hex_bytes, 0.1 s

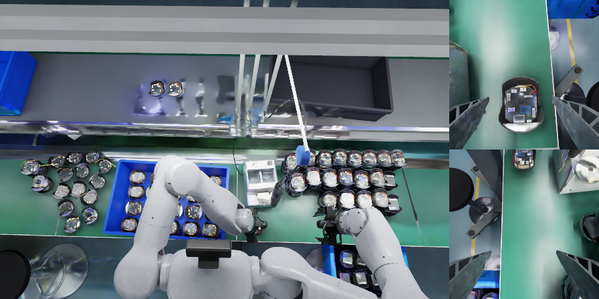R 358 1109 76, -34 94 1, 3 -1 100, 79. L 122 1196 82, 36 93 -2, -5 0 -100, 80. Camera 1254, -1 94 35, 100 1 0

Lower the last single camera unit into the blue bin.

8008008008008008000907DD80084E8118047E7098
